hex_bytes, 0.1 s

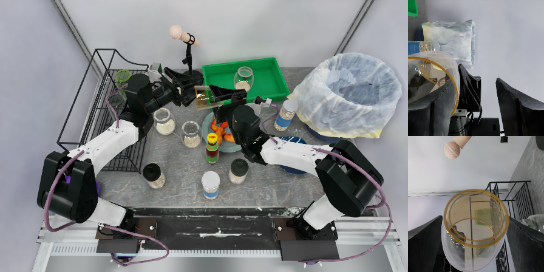R 19 608 506, -25 5 97, 3 100 -5, 75. L -32 547 501, 76 4 65, 5 -100 0, 48. Camera 860, -2 87 50, 100 3 0

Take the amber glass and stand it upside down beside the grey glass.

8507FC81D8018267FB9CE84E7F77ED80582D80373D
